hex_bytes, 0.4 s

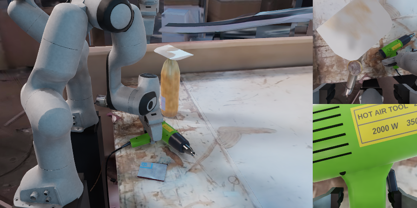R -29 749 1092, 0 100 0, 34 0 -94, 62. L -37 377 1292, -3 100 2, 3 3 -100, 78. Camera 781, 0 48 88, 100 0 0

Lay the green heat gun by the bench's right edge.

7EE7FA6687FF8077F7BCB800800800800800800000
